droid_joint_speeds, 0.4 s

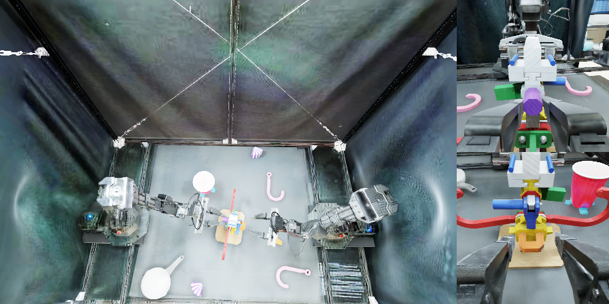R joints 17 -5 66 36 -49 -18, -19 -92 130, 16 94 -29, 99 -16 1, 43. L joints 7 12 56 18 -68 -5, -4 20 143, -17 -99 -3, -99 17 -1, 19. Camera -219 16 1240, 44 -1 -90, 1 -100 1

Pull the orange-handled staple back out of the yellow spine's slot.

[0.03, 0.26, 0.05, -0.11, -0.30, 0.22, 0.01, 0.00, -0.01, 0.00, 0.00, 0.01, 0.00, 0.86]
